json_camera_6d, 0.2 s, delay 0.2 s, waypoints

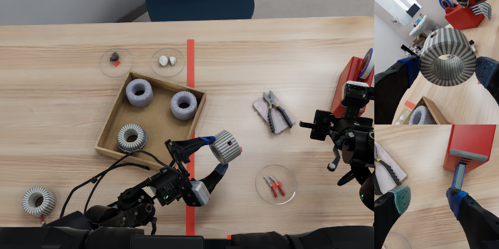R 316 -9 811, 10 -25 96, 99 16 -6, 41. L 64 57 767, 83 -52 20, 41 81 41, 62. Camera 865, -3 -39 -92
{"right": {"position": [0.316, -0.009, 0.811], "rotation": [0.136, -0.954, -0.267, 0.985, 0.159, -0.064], "gripper": 0.041}, "left": {"position": [0.064, 0.057, 0.767], "rotation": [0.377, 0.262, -0.888, 0.414, 0.810, 0.415], "gripper": 0.062}}

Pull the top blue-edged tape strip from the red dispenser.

{"right": {"position": [0.343, 0.005, 0.811], "rotation": [0.245, -0.950, -0.192, 0.954, 0.272, -0.126], "gripper": 0.033}, "left": {"position": [0.063, 0.057, 0.767], "rotation": [0.379, 0.252, -0.890, 0.411, 0.816, 0.406], "gripper": 0.046}}
